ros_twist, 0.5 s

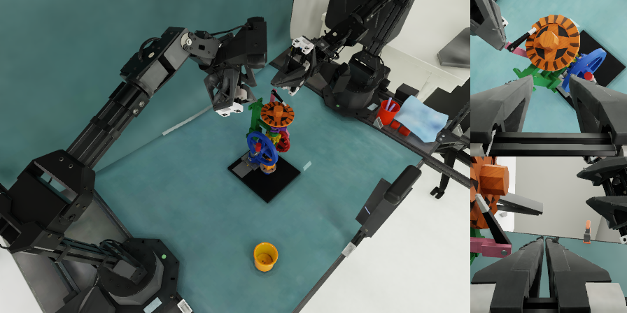R 33 -37 327, 1 100 -1, -12 1 99, 0. L 9 76 381, -21 -62 -76, -67 65 -36, 31. Camera -332 450 824, 43 -42 -80, -69 -72 0

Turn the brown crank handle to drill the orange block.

right_twist: {linear: {x: -0.009, y: 0.002, z: -0.002}, angular: {x: 0.00, y: 0.00, z: 0.00}}
right_gripper: {position: 0.000}
left_twist: {linear: {x: 0.000, y: 0.000, z: 0.000}, angular: {x: 0.00, y: 0.00, z: 0.00}}
left_gripper: {position: 0.030}
